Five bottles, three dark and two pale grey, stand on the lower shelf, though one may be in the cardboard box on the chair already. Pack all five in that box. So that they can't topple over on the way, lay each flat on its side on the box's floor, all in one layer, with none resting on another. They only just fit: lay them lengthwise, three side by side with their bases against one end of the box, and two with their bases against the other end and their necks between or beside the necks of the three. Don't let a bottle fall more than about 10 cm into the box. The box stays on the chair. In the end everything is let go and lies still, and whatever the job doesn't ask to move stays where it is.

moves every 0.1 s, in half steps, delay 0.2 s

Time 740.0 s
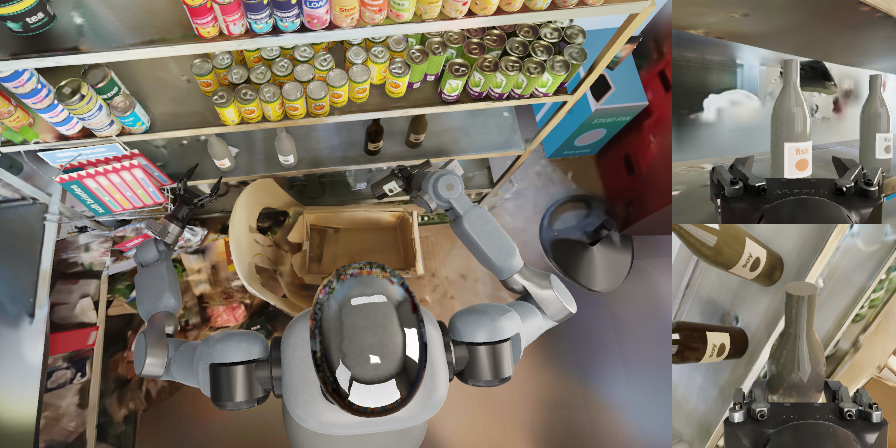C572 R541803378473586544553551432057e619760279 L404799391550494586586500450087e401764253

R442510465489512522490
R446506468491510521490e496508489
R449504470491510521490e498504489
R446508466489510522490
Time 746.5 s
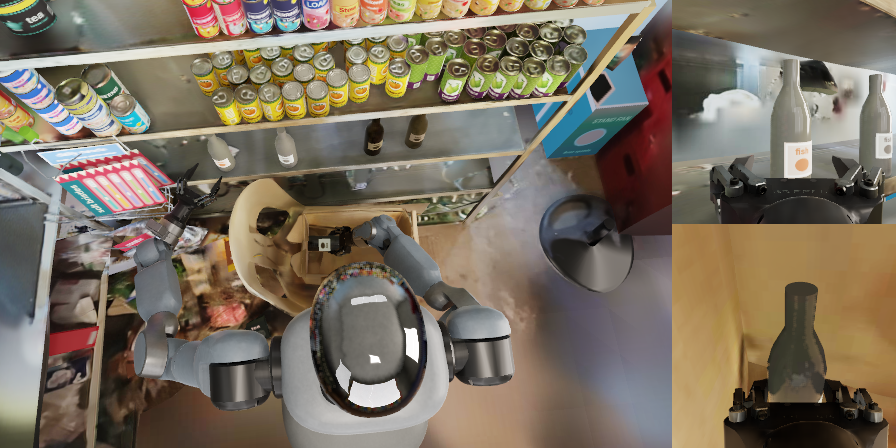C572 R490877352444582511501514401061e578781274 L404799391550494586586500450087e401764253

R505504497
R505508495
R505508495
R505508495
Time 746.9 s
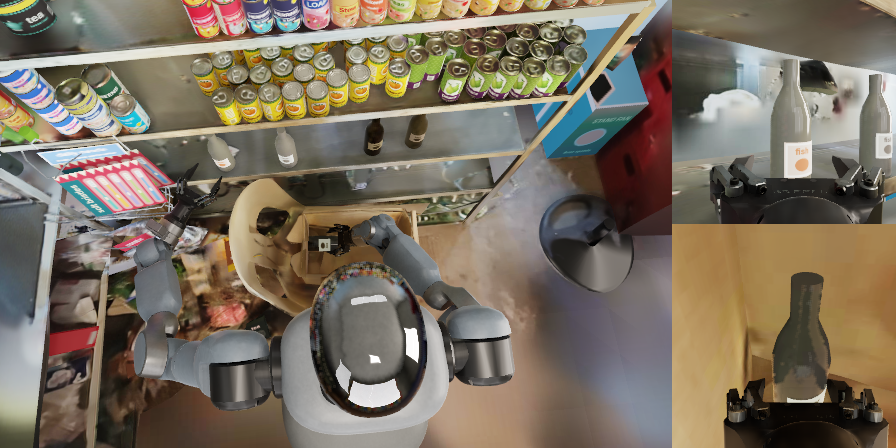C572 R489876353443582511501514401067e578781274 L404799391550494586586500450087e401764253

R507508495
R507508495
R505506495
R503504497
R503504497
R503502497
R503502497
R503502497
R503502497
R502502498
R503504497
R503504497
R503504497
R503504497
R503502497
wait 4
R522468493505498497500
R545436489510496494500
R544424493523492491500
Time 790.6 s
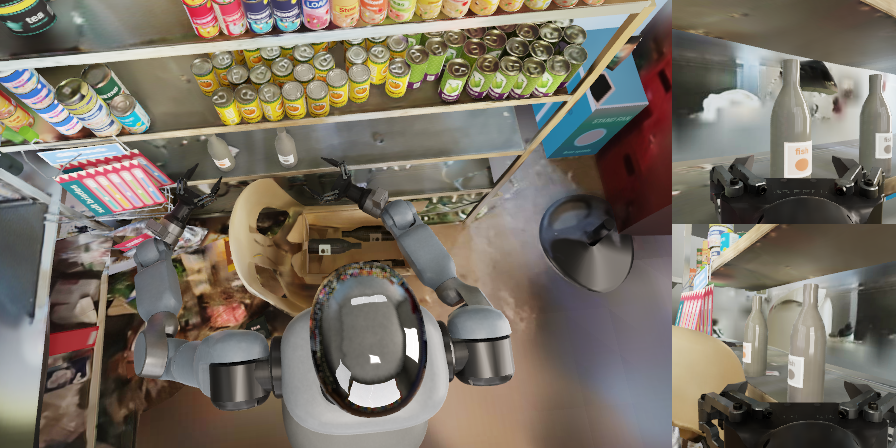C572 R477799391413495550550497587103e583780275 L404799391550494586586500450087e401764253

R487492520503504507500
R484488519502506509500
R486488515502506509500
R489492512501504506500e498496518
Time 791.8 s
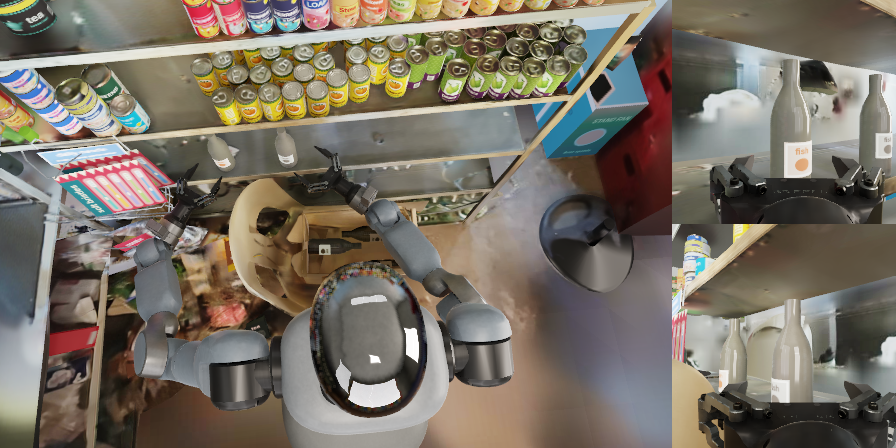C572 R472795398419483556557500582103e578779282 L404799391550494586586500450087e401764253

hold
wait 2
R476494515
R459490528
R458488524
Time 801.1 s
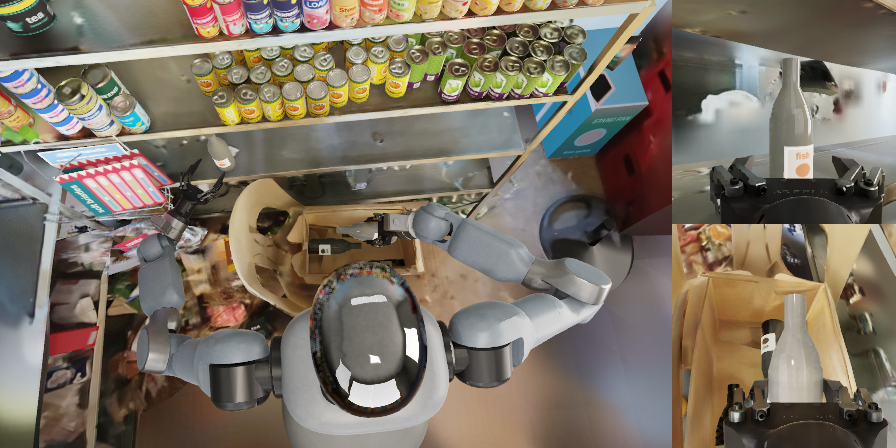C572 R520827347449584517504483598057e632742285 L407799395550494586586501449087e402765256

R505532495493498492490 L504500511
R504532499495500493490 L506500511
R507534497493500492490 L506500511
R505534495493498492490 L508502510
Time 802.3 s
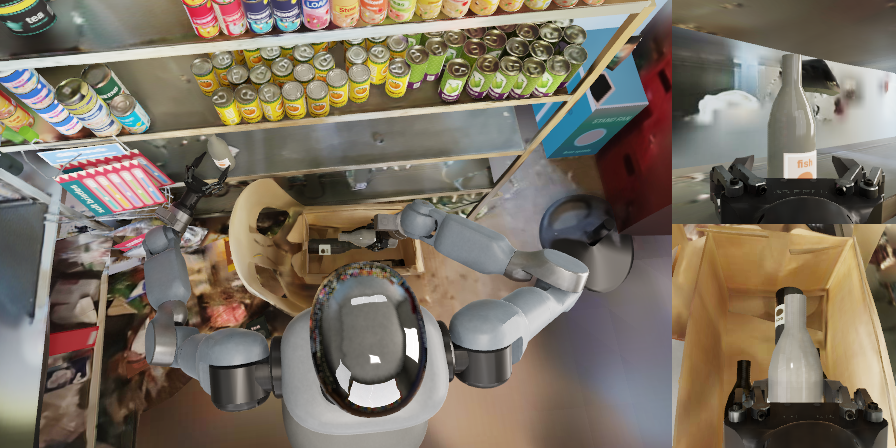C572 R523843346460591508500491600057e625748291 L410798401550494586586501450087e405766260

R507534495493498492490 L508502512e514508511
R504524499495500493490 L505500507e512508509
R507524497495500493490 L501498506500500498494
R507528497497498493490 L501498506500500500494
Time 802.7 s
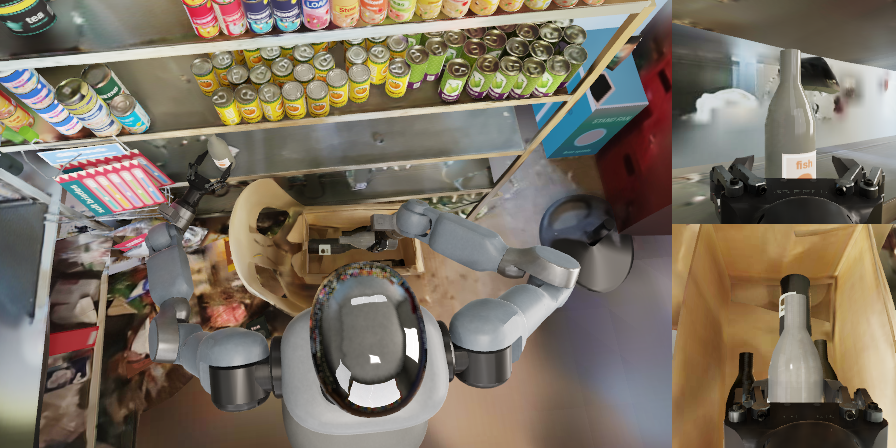C572 R523848345464593504499495600057e622749294 L412798403550494586586500449087e406767262

R509532496495500493490 L503500507500500500495
R508534493495500493490 L505500507
R507532497496500491490 L506500510
R509532496496498491490 L507502508
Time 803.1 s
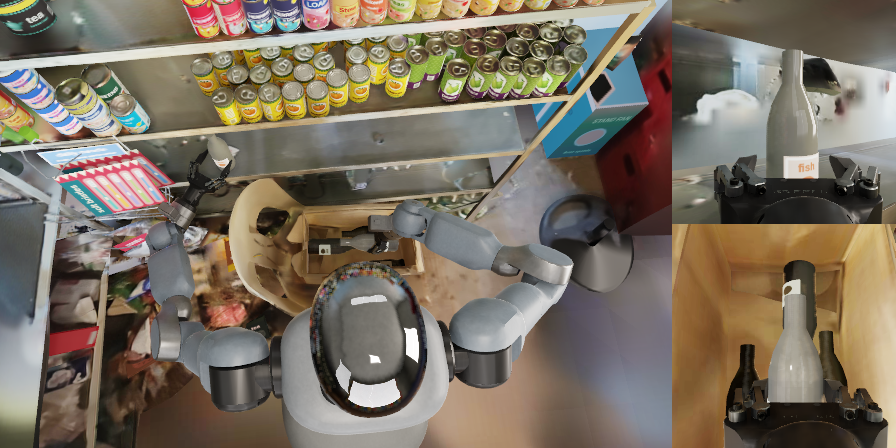C572 R524854345468595502498497600057e619751296 L412798404550494586586500450081e407767263

R509532498495498493490 L505502507
R509524498497500495490 L503502505
R509524498497500493490 L503502505500500500493
R509528496497500493490 L503502503500500500493
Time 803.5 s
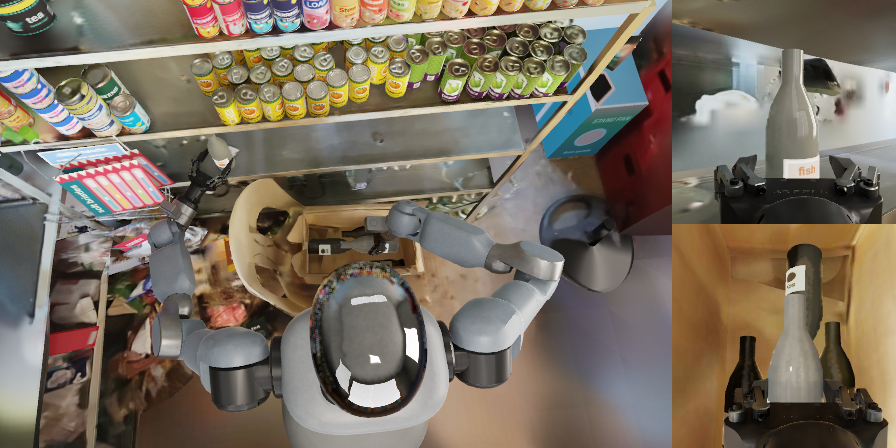C572 R525859345472596500497499600057e616753298 L412797405551493586586500449081e408767264

R511532496498500491490 L505502503500500500495
R513532497498500491490 L503502503
R511528496497500493490 L505500503
R511524498499500494490 L503500503
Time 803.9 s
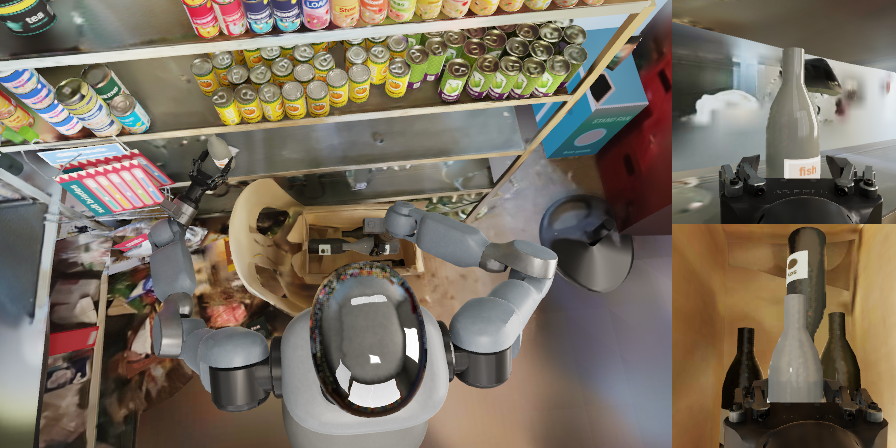C572 R527864345477597499497500600057e613754299 L413798406550493586586500450075e408767265

R511524498499500494490
R507522497
R509520498499502494490
R511520498499502494490
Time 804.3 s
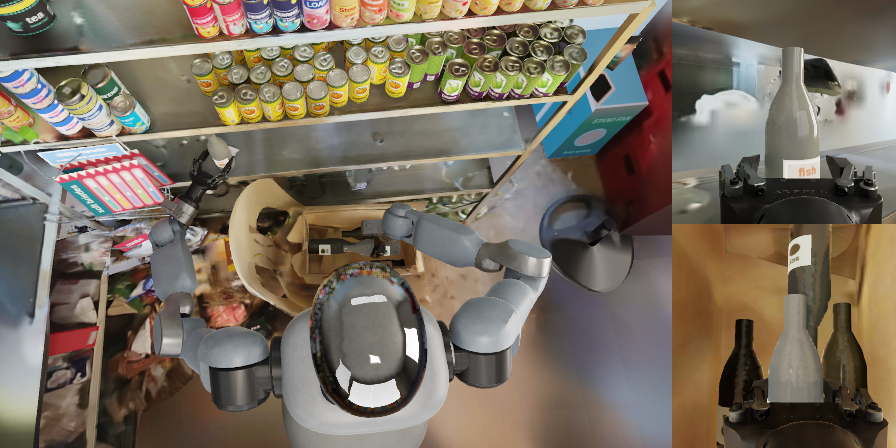C572 R528869345480598499497500600057e611756300 L413798406550493586586500450075e408767265

R506518493
R507518495499500496490
R508514493
R503512495
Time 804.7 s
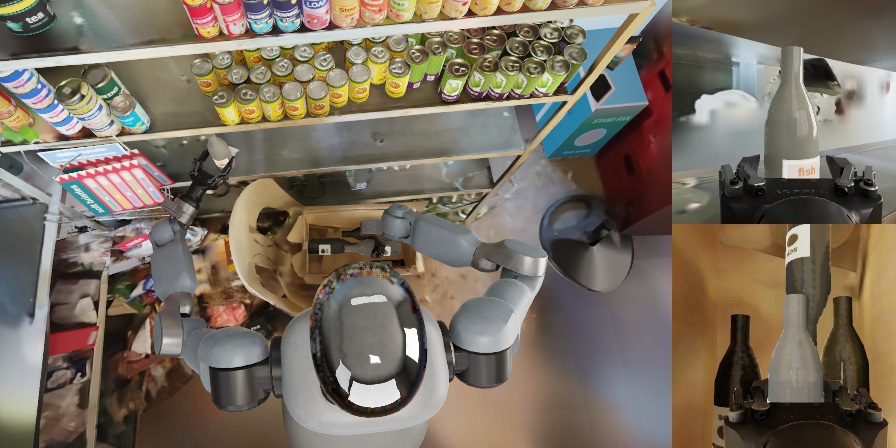C572 R529871345483598500497500600057e610756300 L413798406550493586586500449075e408767265

R505512497
R505514495499500496490
R505516495
R503514495
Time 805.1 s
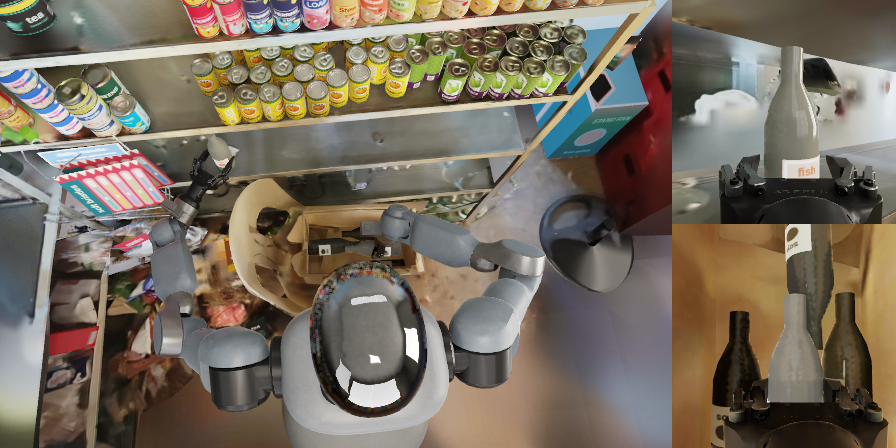C572 R530873345484599499497500600057e609757300 L413798406550493586586500449075e408768265

R507514497499500496490
R507514497
R504510499e493510492
R504508501501500496490e492510492
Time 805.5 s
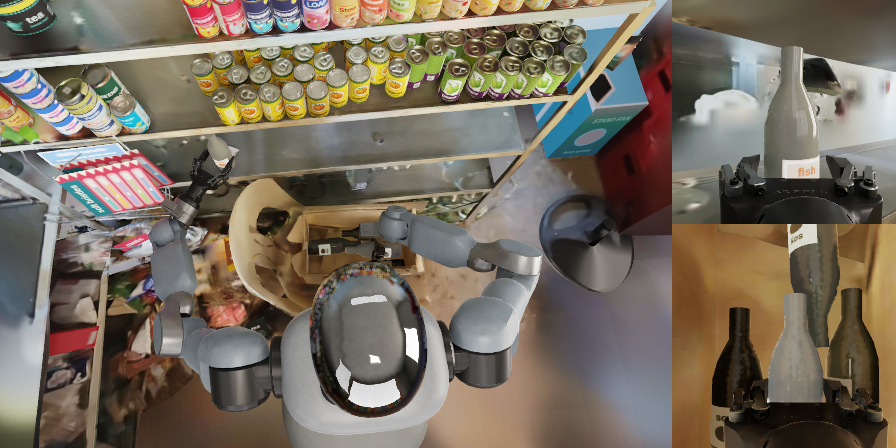C572 R530875344486599499496501600057e607758300 L413798406550493586586500449075e408768265

R502510498
R500512500501502496490 Le508506502
R502512500501502494490 Le510506502
R502508502501500496514 L496498501500500498460
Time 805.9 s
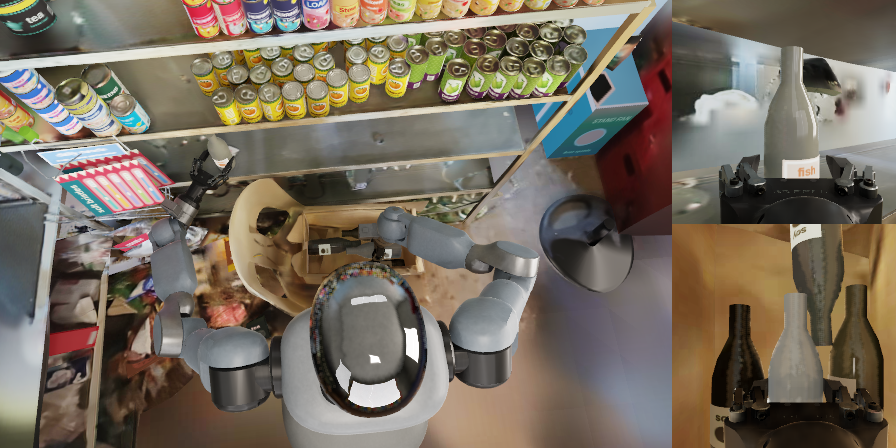C572 R530876344488599499497501600057e606759300 L414798406551494586586501449075e409768265

R502508502500500498511 L496500499498500500460
R502506502500500498509 L496500499498498500460
R502504498 L498500500500500500460
R504504499 L497500497500500500460
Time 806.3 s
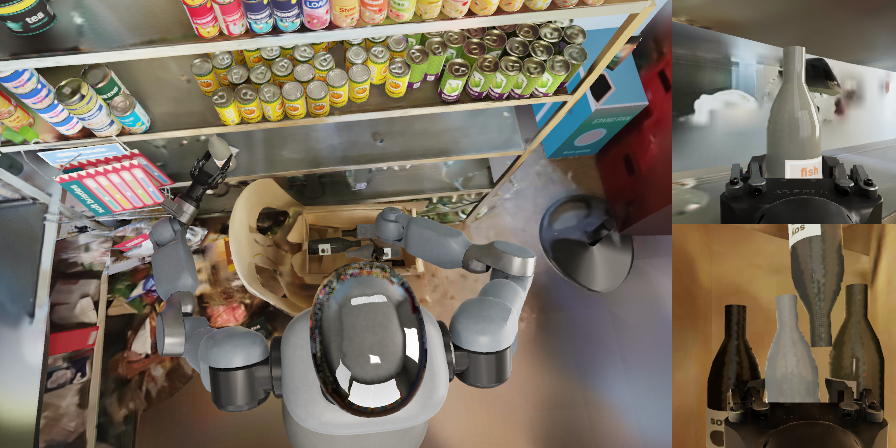C572 R530877345489599499497500600067e605760300 L414798407550494586586500449057e409768266

R506504499 L496500499500500500460
R507504497
R507504497 L496500499
R506504499 L496500499
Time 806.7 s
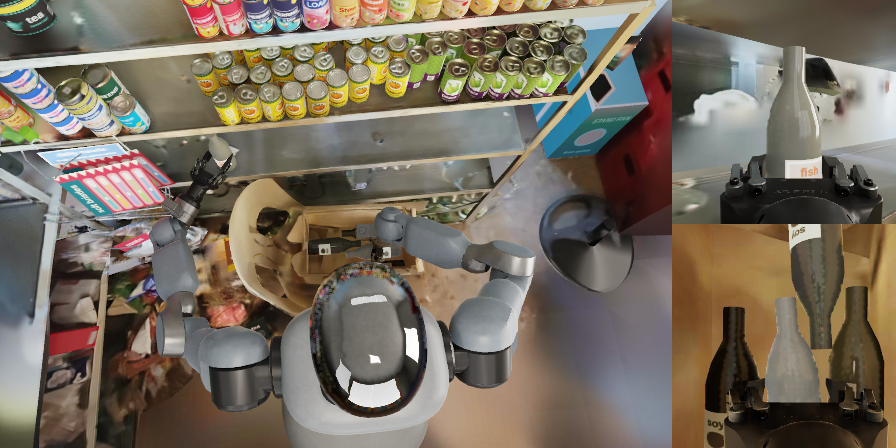C572 R530877345489599499497500600067e605760300 L414798406551494586586500449057e409768265

R506504499 L496500499
R506504499
R506504499
R506504499
R504502499
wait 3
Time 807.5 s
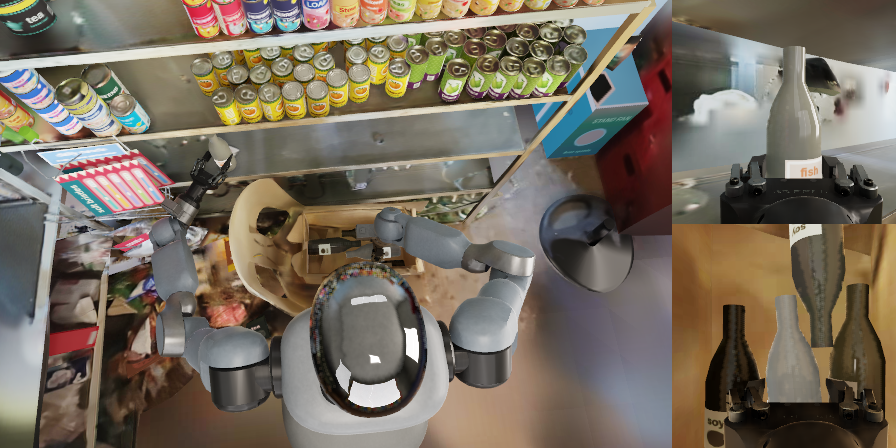C572 R531876345490599499496500600067e605761297 L414798406551494586586500449057e407767264

R504470499 L500470492501504506490
R508440500 L500440484501510513490
R502442500497496512500 L502430472505520522490
R492460492495492523500 L509434467509526526490
R508462500495488521500 L508452463506526530490
R508456500495488521500 L510454463506526530490
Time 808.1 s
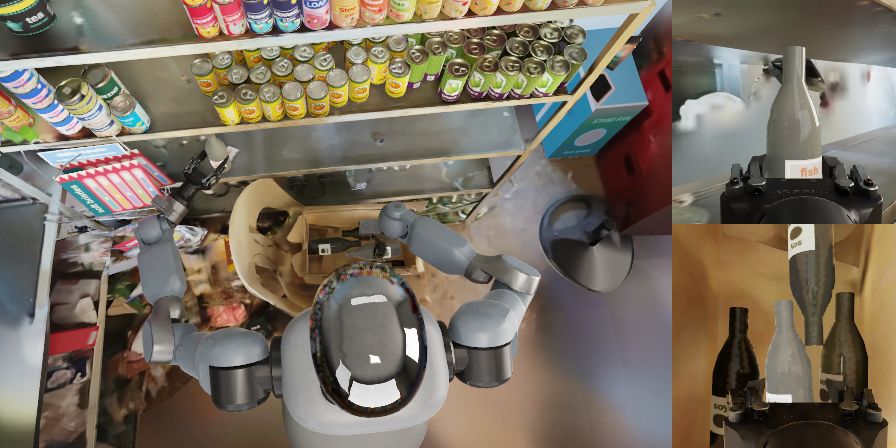C572 R531867346483599498492500600067e608763291 L413790400561501579579511440057e402763261

R504460499496492518500e525490481 L512458474507520522490
R506468499498496510500e516496481 L514468485507512514490
R499474494498498508500 L515478487504510511490
R501472494498496508500 L514478485504510511490
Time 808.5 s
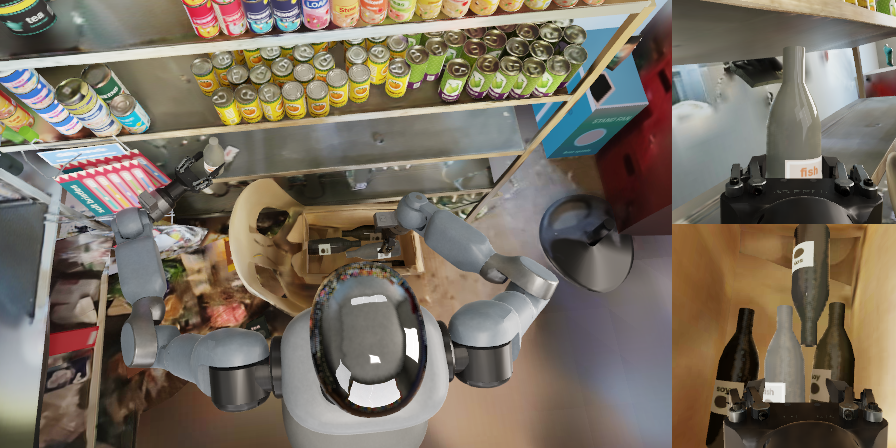C572 R533859347471596495486501599067e614760289 L414784394570511570566525430057e395757259

R503470495498496508500 L511474486504510511490
R501478496499498506500 L513480488503508507490
R503478497499500506500 L514480491503508507490
R505476495499500506500 L519480490503508507490
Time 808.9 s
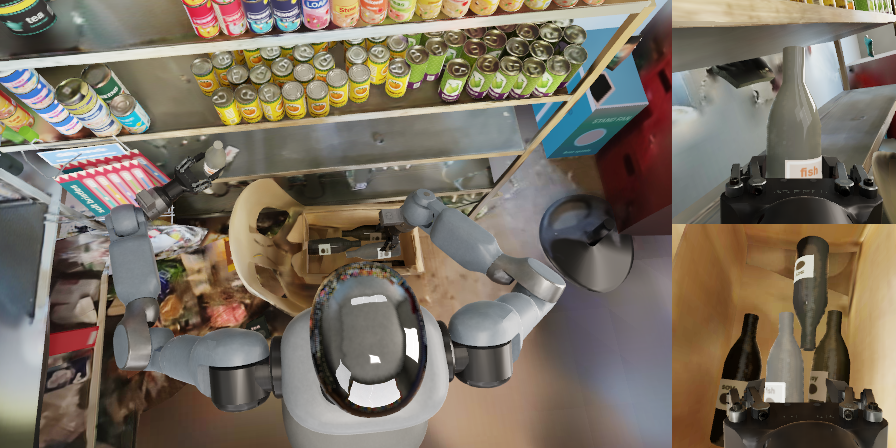C572 R534853348467594495485500599067e617758287 L416782391573515566561530426057e392755258

R509472498501500506500 L521476490502508509490
R505472495499498506500 L523478491502506509490
R507472495499498506500 L521476490503506507490
R507472497e509498486 L523478489503508507490
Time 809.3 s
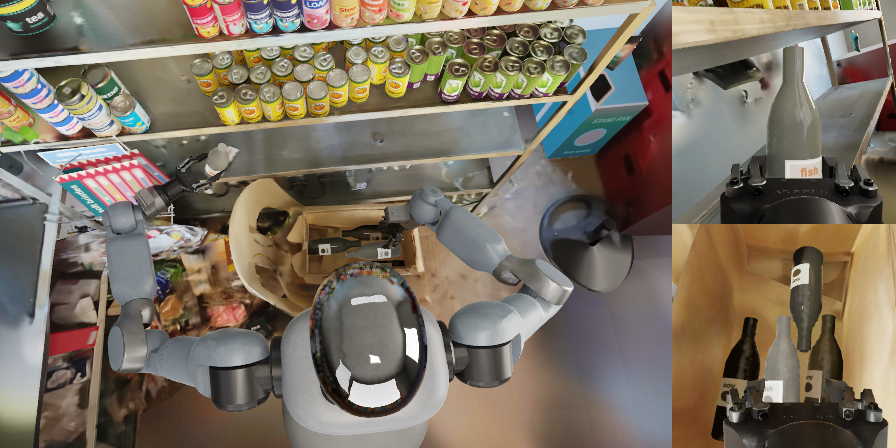C572 R535849348464593495484500599067e620756286 L418780389575519563556533424057e391753257

R508470500499500504500e510498484 L521476490502508509490
R501482494 L516482493503504505490
R505484495499500504509 L520482494502504502490
R510480494499500506509 L522482495501504504490
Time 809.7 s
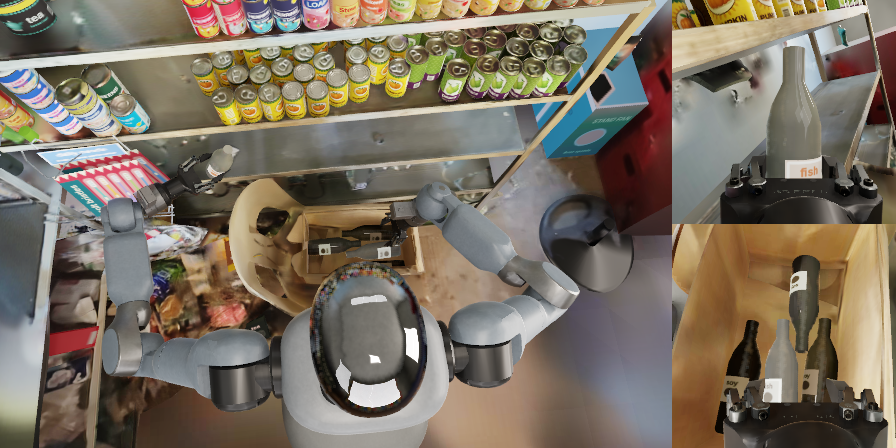C572 R537843349462592495484499599068e622755284 L421778386576523560551535422057e389751255

R513474497501500506507 L524476495503504507490
R513474499 L526478495503504505490
R511474498499502504500 L526478495501504504490
R511474498499502506500 L524478495
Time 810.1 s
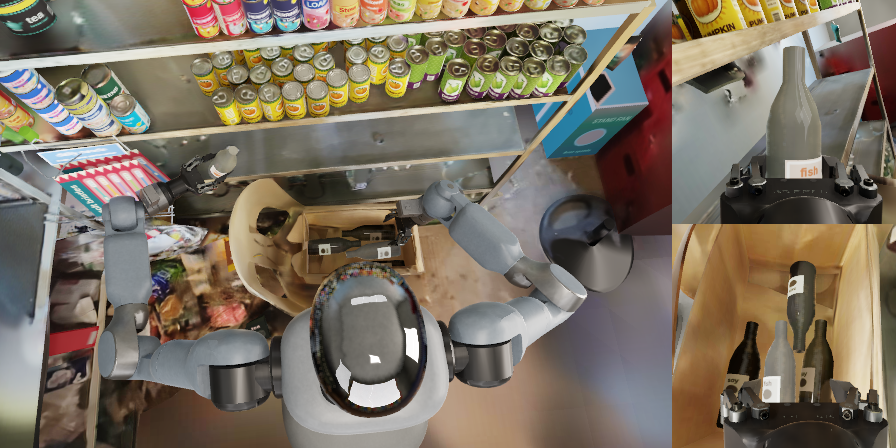C572 R539838350459591496485498599076e625753283 L425776385577526559548536420057e388749253

R513474499 L526478495503504505490
R511478496499500504500 L524480495503504505490
R511478498501500506518 L523478497
R515480497501500506518 L526482495501502504490
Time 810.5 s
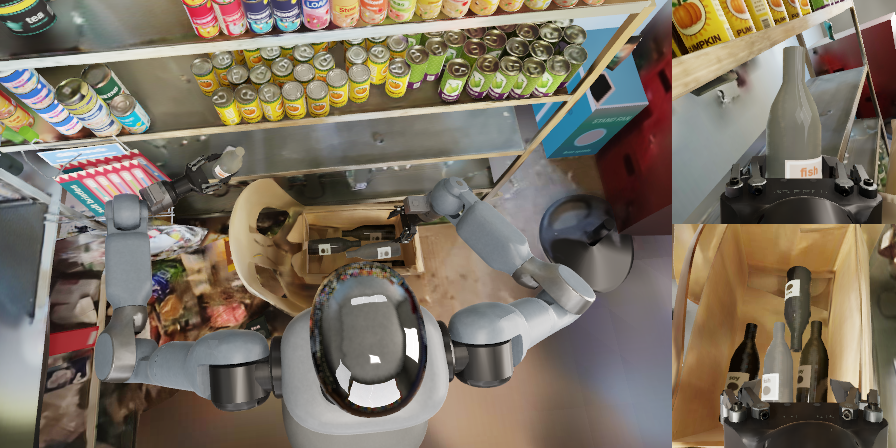C572 R542834350457590497486497599076e627750281 L428774384577529557546538420057e387748252

R516480500499500504513 L526480495
R516478500499500504500 L526478495501504504490
R516476500501502504500 L526480493
R518478500501502504500 L528480496502504502490
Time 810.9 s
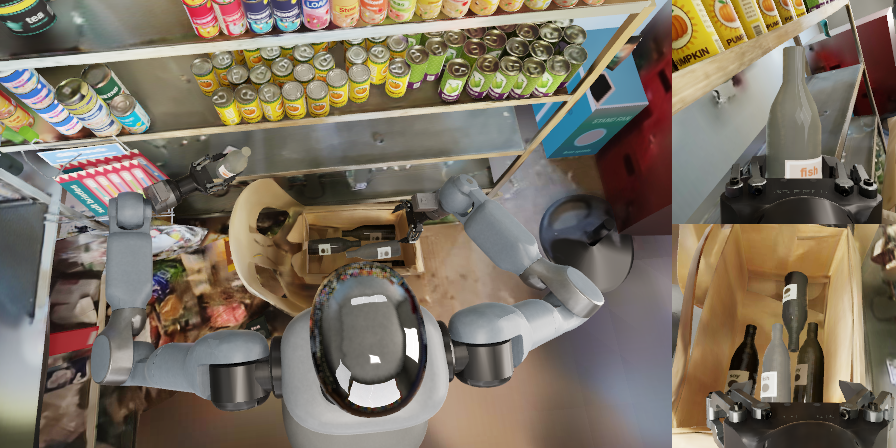C572 R545829351454589497487496599093e630748279 L432773383576531556544538419057e386747251

R515478499499500506500 L528482494501504504490
R515480499 L524482495
R518486500499500504510 L528482494502502502490
R518486500501500504510 L532486493499502504490
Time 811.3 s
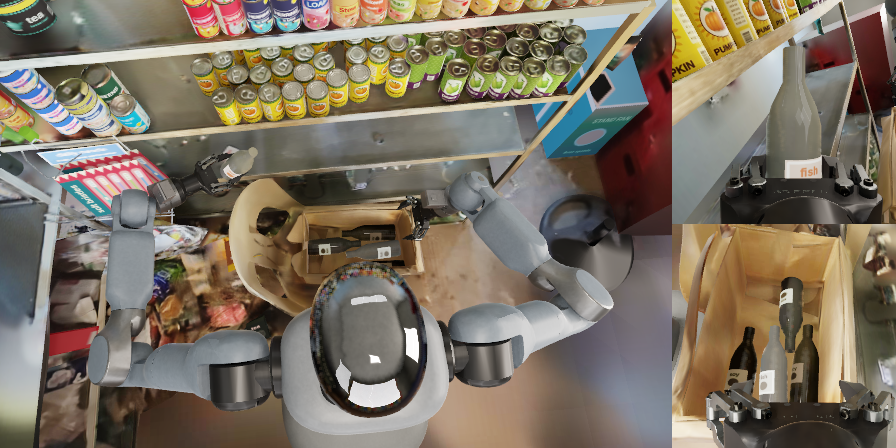C572 R548825352451587498488495599093e633745278 L436771381576534555542539418057e385746250

R522488501501502504508 L535486491
R520486500 L535486489501504504490
R520486500501500504500 L535488489499504504490
R518486500 L535484491499504504490
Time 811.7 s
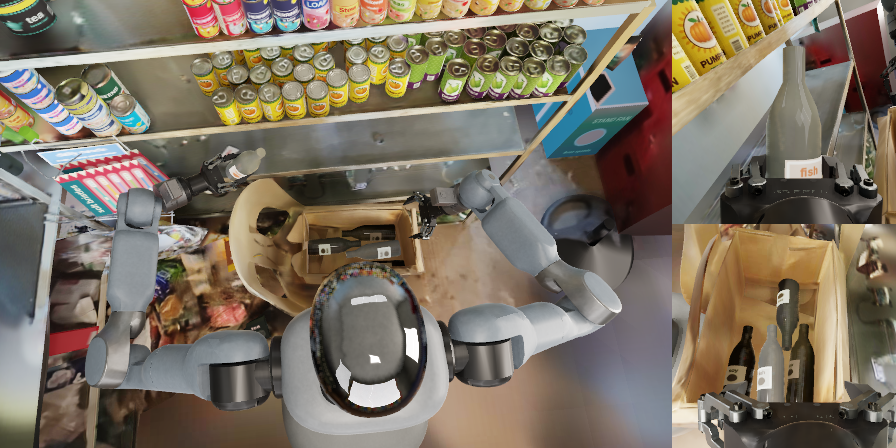C572 R553821354448586500488493599103e635742276 L442770379576537553540538417057e384745249

R522488501499500504500 L535486491
R518488500 L533492489502504502490
R520492500500502502500 L534500487499504504490
R516494500501500504500 L532504486
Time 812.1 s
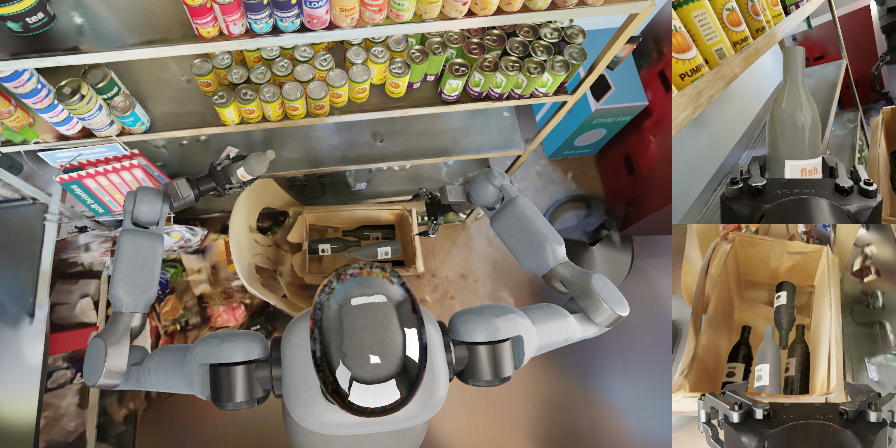C572 R556818355447585501489492599103e637740275 L447769378576539552538538416057e384744248

R516494500 L532502486500502502490
R518494500500500502500 L532504486497502503490
R516492500501500504500 L534502487
R517492498 L534502487500504502490e506510499
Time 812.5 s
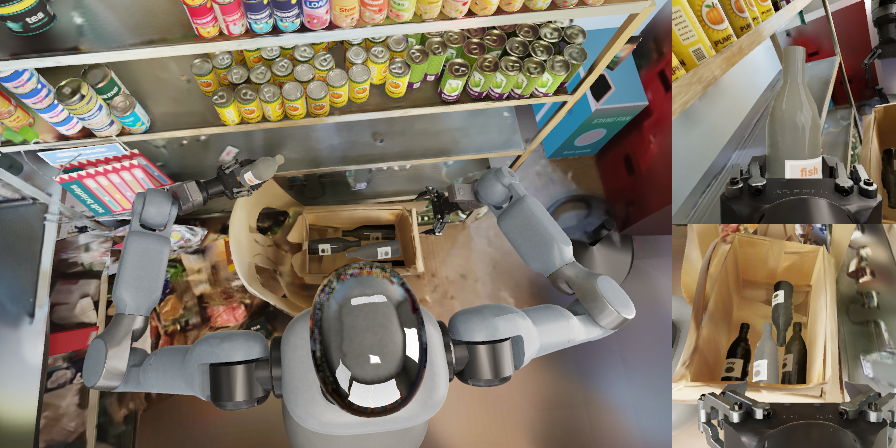C572 R560817356445583502489491599103e638737274 L452772375575543550536536414057e384744248

R515494497 L529502488
R515494499500500502500 L529502488500502502490
R516494500499500504500 L527504490
R518494500 L530506486500504502490
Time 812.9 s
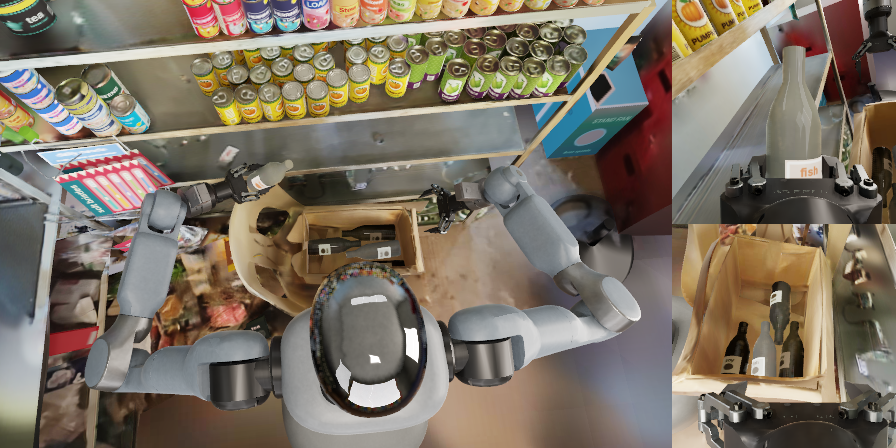C572 R562815356443582503489489599103e639736273 L456774373574545549535536413057e385745247

R518494500502500502500 L530510486
R516492500501500504500e510482494 L532508486498504502490
R518494500 L532508486
R518494500500500502500 L532506486500502500490
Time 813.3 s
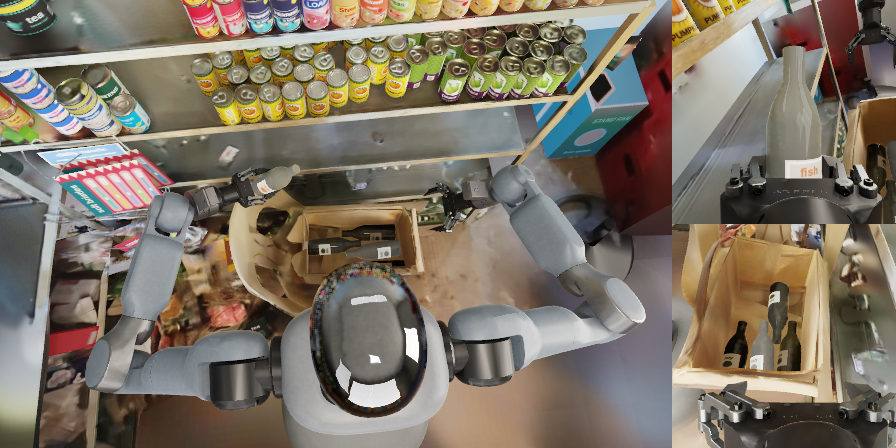C572 R566813357441581503489488599103e641734272 L460778370574548547533534412057e385746247

R514492501 L529506490500502500490
R516492501502500502500 L529508488498504502490
R515494499 L529508488
R518494500501500504500 L529508488500502500490
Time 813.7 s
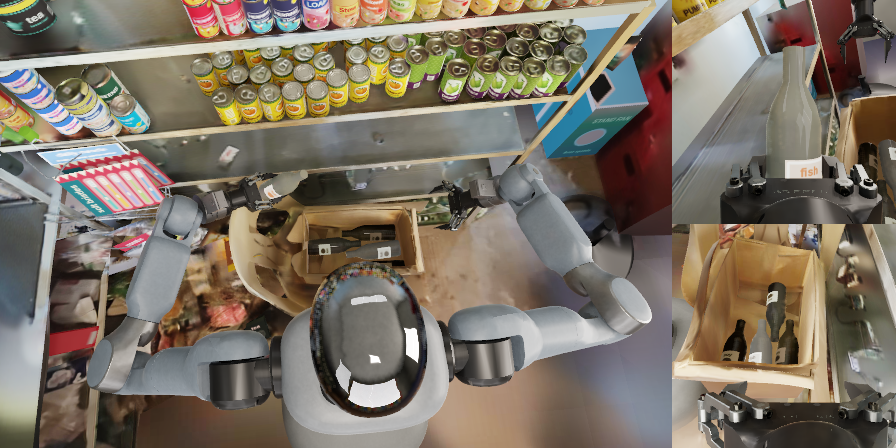C572 R570811358440580504490487599103e642731271 L464781368574550545532533411057e386747246

R516494500 L530510486500502502490
R520496500500502502500 L530510486498504502490
R516492500499500504500 L532508486
R518492500 L531510488500502500490
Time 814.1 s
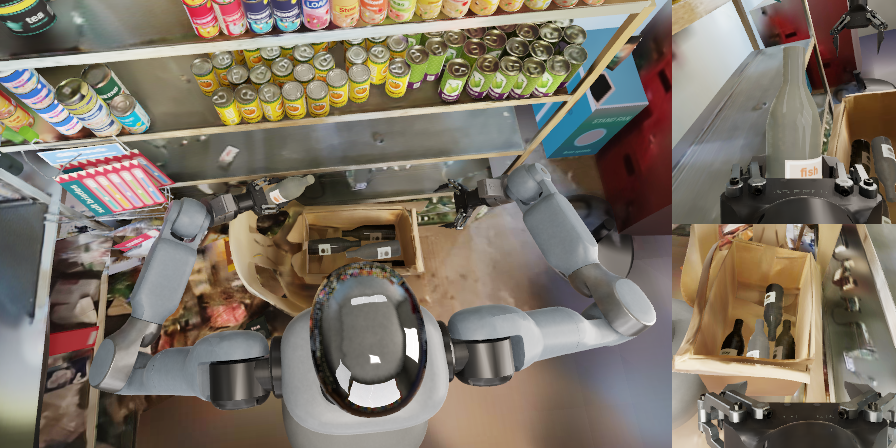C572 R573810359439579505490486598103e642730270 L468784366573552543530532410057e386747246

R516494501502500502500 L527508488
R516494501 L530508486498504502490
R516494500502500502500 L527508488
R516494500499500504500 L531506488
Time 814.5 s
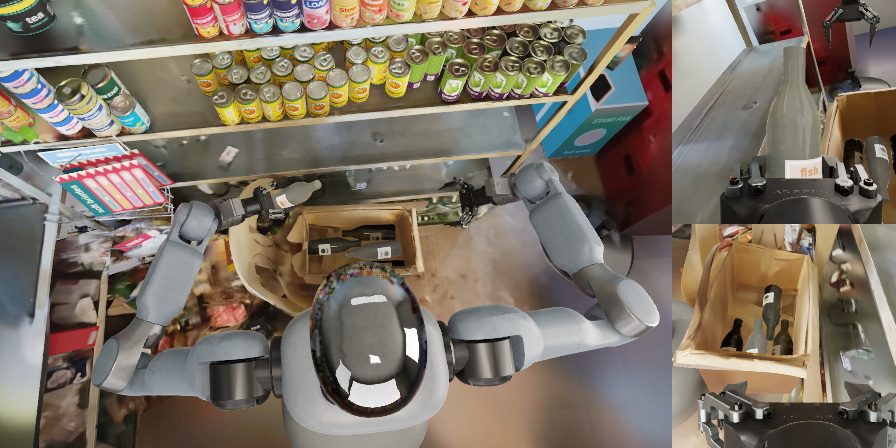C572 R576808360437578506490484598103e643728270 L472788363573555542529530409057e387749246

R516494500 L529508488500502500490
R518494502502502502500 L530512484498502502490
R518492504 L530510486
R518494500499500504500 L532508486500504500490e514518501
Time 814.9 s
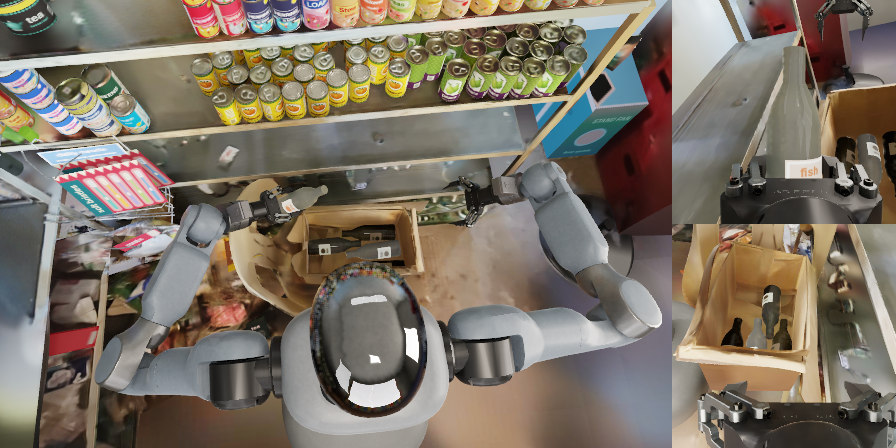C572 R579807361436577507491483598103e644727269 L476792361572556540528529409057e388750246

R513494499 L529508488e514518503
R508498502e503486503 L527506490498502500490
Re506486501 L527510488
L532508486498504502490
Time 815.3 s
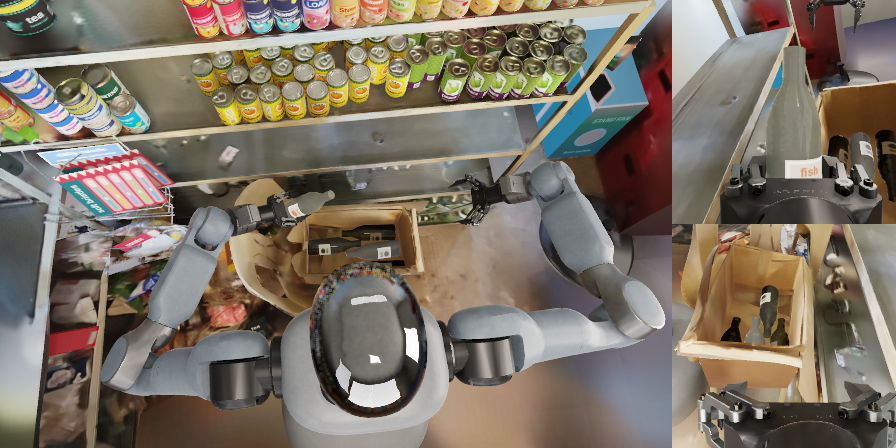C572 R582806361435575507492483598103e644726269 L479795359572558539527528408057e390752246

L532510486
L529506490
L529508488500502500490
L530510486498502502490
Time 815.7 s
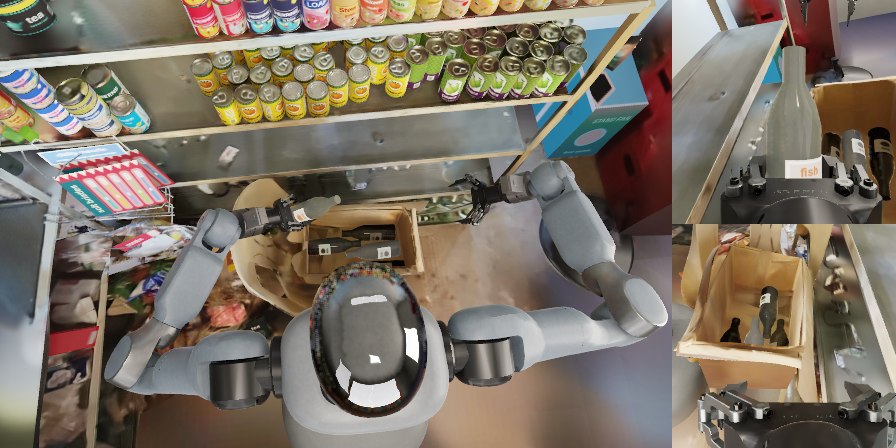C572 R582806361435576507491483598103e644725270 L483799357571560537526527407057e391754247

L529506488
L529504490500504500490
L529508488
L529508488498504500490
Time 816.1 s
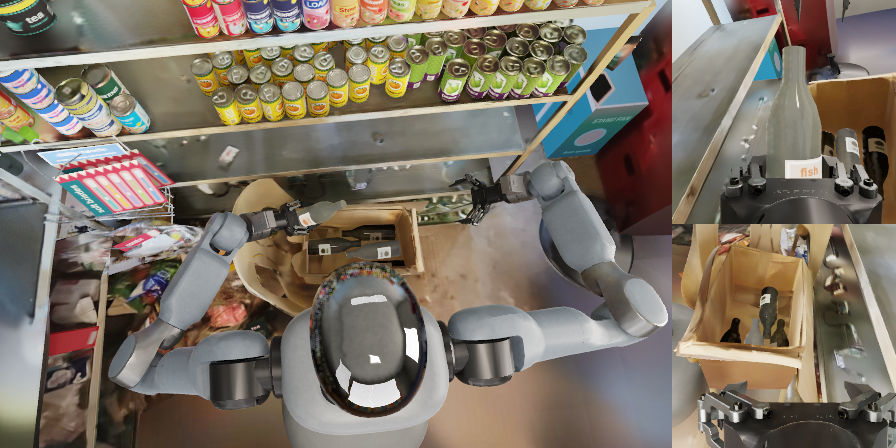C572 R582806361435575507491483598103e644725270 L488803354570562535524525406057e392756247

L529510488
Re504488499 L529510488500502500490
Re504488501 L529510488498502502490
L529508488
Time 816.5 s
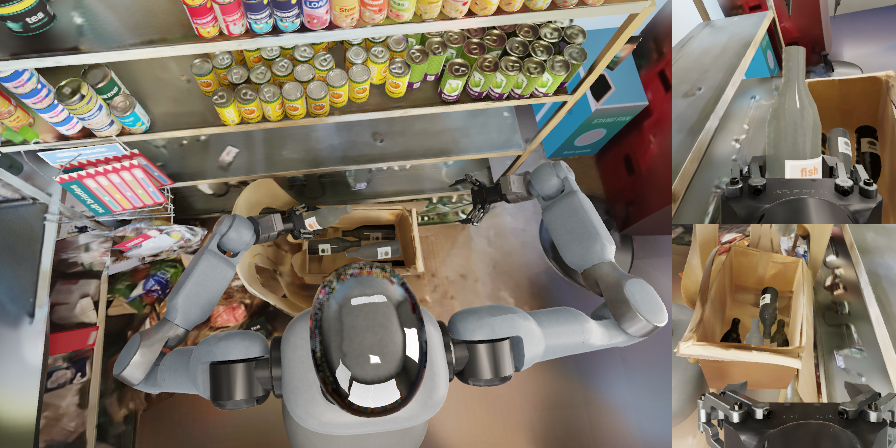C572 R582806361435575507491484598103e644725270 L491806352570563533524523406057e394757248

L529504490500504500490
L527504490
L524504491
L522502493500502500490
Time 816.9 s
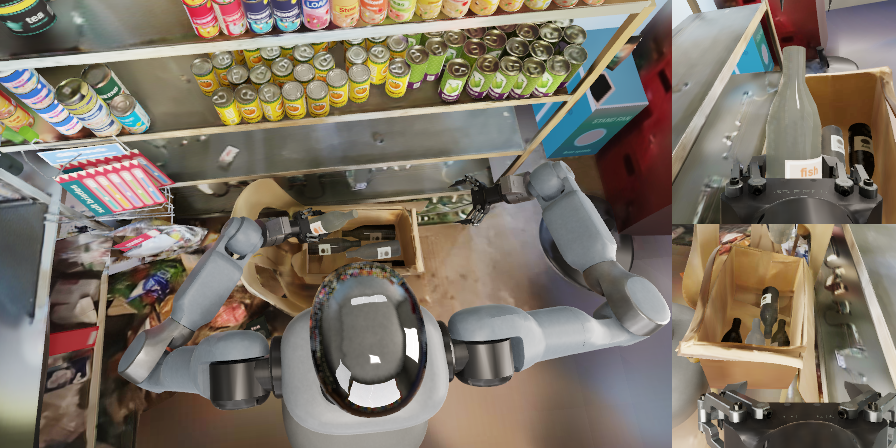C572 R582806361435576507491484598103e645724270 L495810349569565531522522405057e395759248

L523502491
L522500493
L522500495500502500490
L520500494
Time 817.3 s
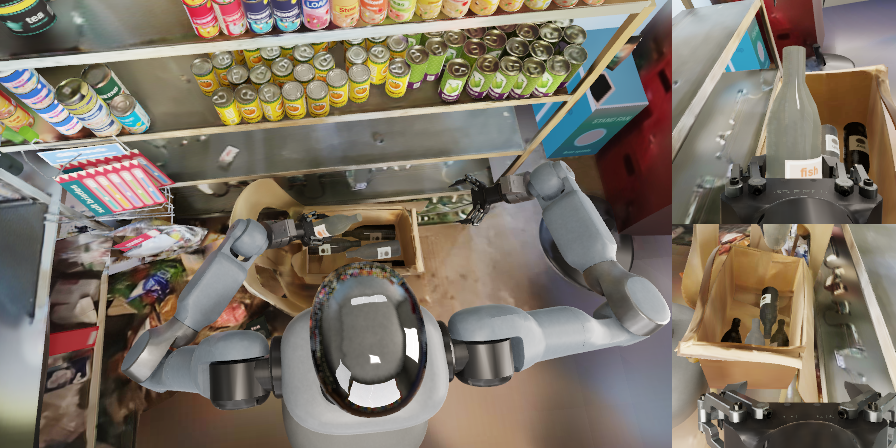C572 R582806361435575507491484598103e645724270 L497812348569566530522521405057e396760248

L519496496
L515496497
L515498495
L515498495500502498490
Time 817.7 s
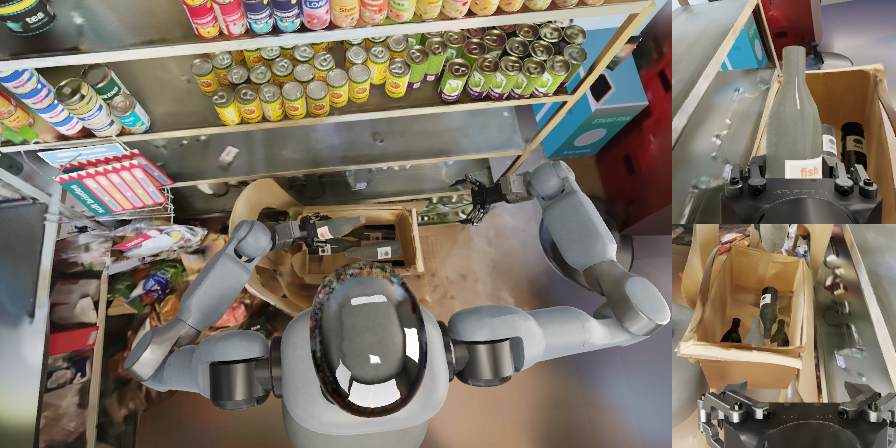C572 R582806361435575507491484598103e645724270 L499814347568567529521520404057e397761249

L517498496
L517498498500502500490
L515498497
L515496497
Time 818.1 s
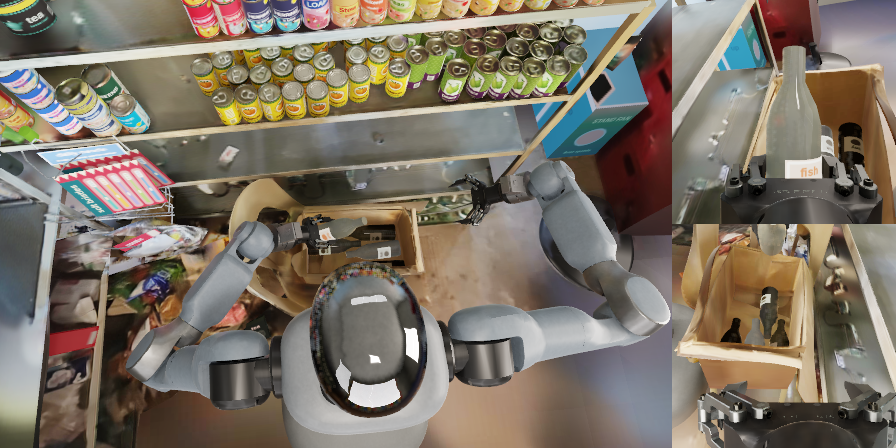C572 R582806361435575507491484598103e645724270 L500815346568568528521520404057e398761249

L515498495500502498490
L517498496
Re504490499 L515500495500502500490
Re504490501 L513496497
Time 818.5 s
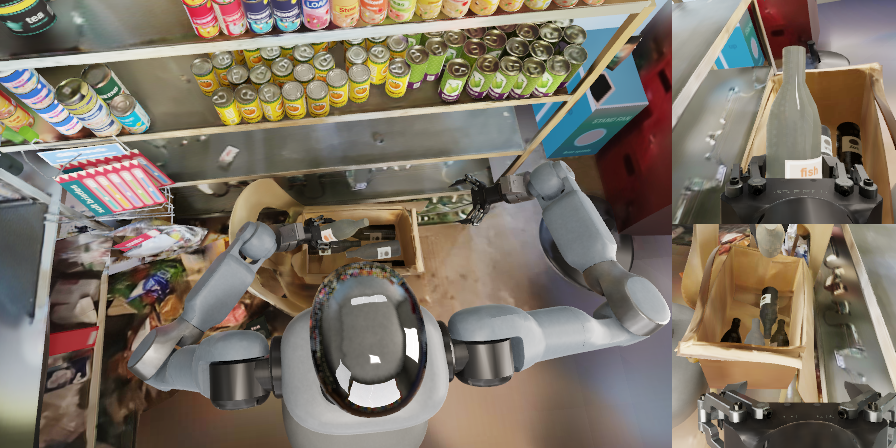C572 R582806361435575507491484598103e645723270 L501816345568568528520519404057e399762249

L510492500
L510490500
L510490500e509508498
L510490500
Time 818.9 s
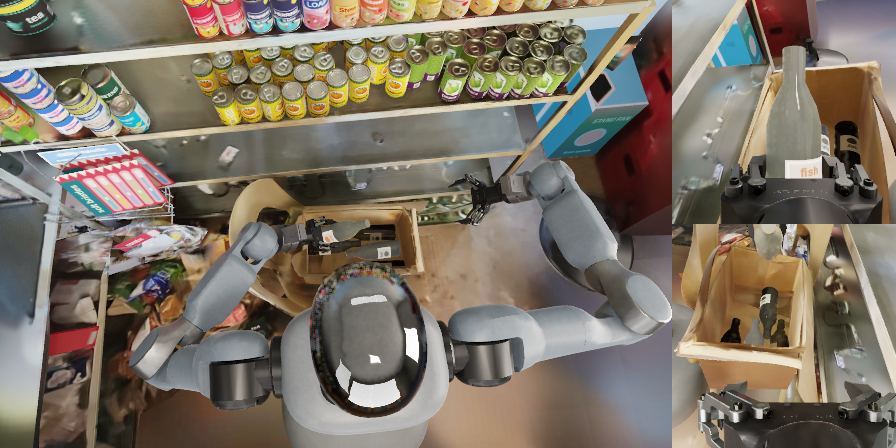C572 R582806361435575507491484598103e645722271 L502817345568568527520519404057e399762249

L510490502
L508490502
L508490502
L508490502
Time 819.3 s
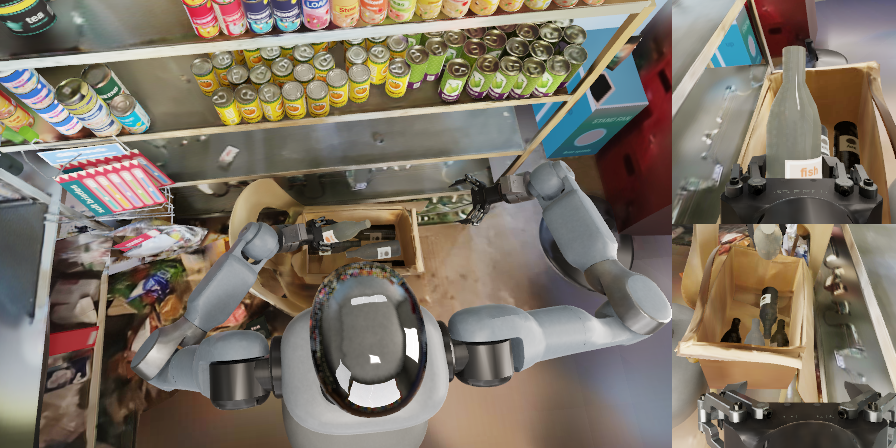C572 R582806361435575507491484598103e645722271 L502817345568568527520519404057e400763249

L508490502
L508490502
L506492501
L504494501
L502496500
L502496500
L502496500
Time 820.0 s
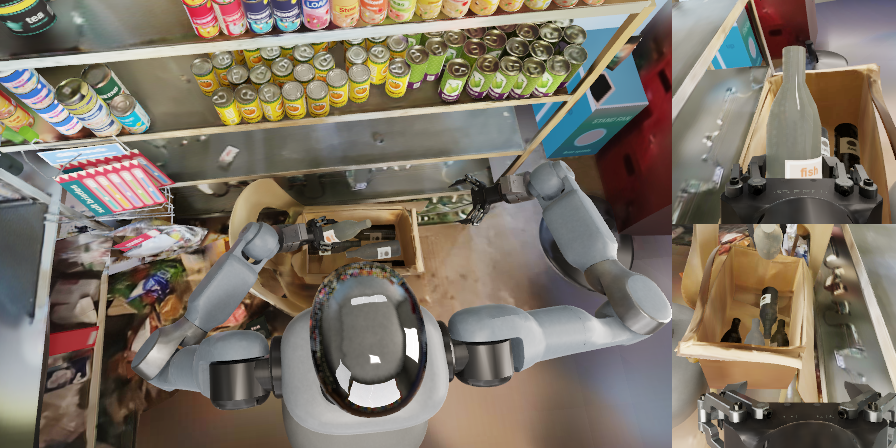C572 R582806361435575507491484598103e645722271 L503816345568568528520519404057e399762250

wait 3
Le482482515
Le465464529
L498504500e457452536
L498504498e459450538
L497504497e463450539
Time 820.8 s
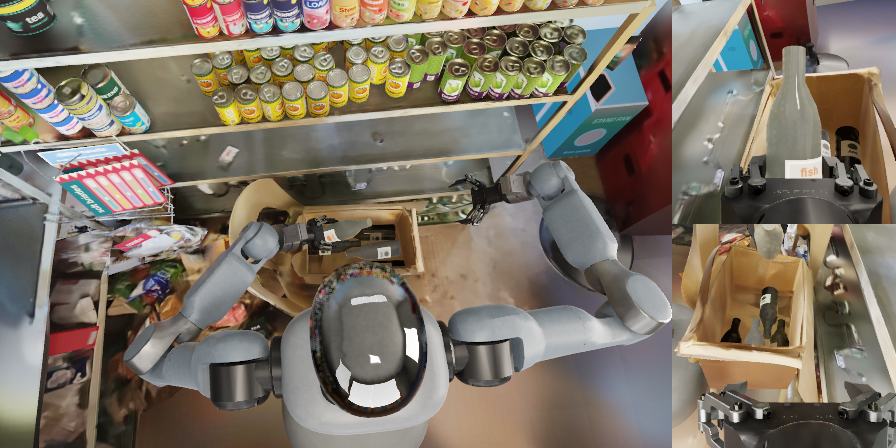C572 R582806361435575507491484598103e645722271 L503815345569567528520519404057e395757254

L496504499e466448542
Le470448543
L496502501e472446543
L494504501e476444544
